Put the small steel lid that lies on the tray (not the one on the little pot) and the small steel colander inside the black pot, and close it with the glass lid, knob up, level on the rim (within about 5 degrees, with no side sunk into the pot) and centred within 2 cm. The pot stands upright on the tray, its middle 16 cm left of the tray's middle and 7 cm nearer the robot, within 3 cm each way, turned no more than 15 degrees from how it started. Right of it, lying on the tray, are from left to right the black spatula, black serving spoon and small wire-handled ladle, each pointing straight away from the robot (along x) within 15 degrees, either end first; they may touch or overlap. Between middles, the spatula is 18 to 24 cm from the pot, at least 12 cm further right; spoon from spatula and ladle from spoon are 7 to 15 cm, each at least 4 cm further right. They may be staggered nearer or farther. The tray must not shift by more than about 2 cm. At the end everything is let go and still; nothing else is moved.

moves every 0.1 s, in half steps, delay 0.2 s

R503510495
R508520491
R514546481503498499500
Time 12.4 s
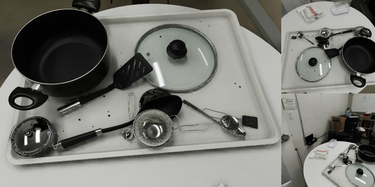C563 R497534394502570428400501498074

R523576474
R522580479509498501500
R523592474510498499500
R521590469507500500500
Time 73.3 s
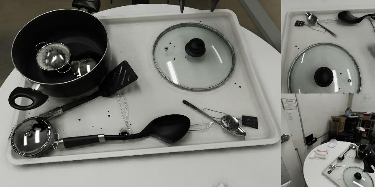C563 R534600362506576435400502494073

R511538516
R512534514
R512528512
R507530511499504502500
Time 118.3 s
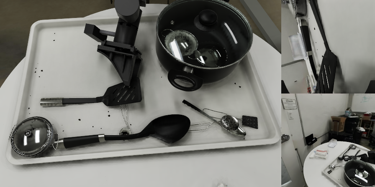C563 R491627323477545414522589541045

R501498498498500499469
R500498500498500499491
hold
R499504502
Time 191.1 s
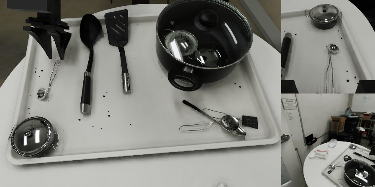C563 R436620347493558419400501510054

R565374544505498499508
R583384553508496498500
R589388554508496498500
R586386555507498500500
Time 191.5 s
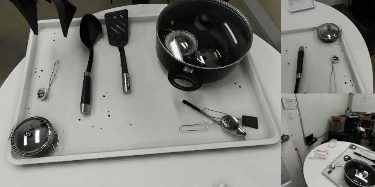C563 R443604352494557418400500507074

R582386557507500500500
R584392563508502498500
R588400567511502497500
R594414576515502495500
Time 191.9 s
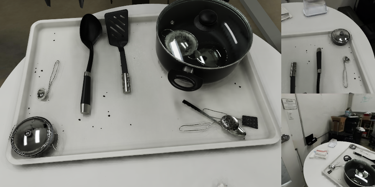C563 R456586359497558418400499503074

R601426585516502496500
R592444584518502494500
R581456582518504494500
R566468573518504494500
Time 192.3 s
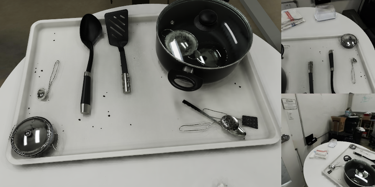C563 R471571367500559419400498499074

R547484561516506496500
R538488556514506497500
R533490553514506497500
R534488551514506497500
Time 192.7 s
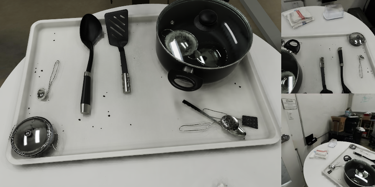C563 R479566372502561421400499497074

R531482545511504497500
R527484540508504498500
R522486537507506497500
R520488533505506499500
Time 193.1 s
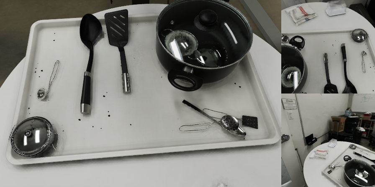C563 R483564376503564423400500497074

R520490533505506499500
R519490535505504499500
R519492535508504498500
R514494532505504499500
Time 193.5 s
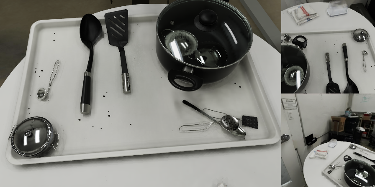C563 R485562377502564423400500497074

R511496528505506499500
R508496526505506499500
R506496525505506499500
R507496523504504498500
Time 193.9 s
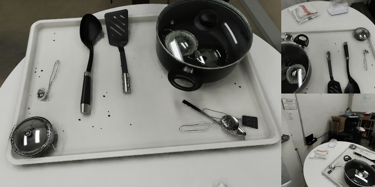C563 R486562379502565424400500497074

R506494520
R506494518
R504500512
R502504508
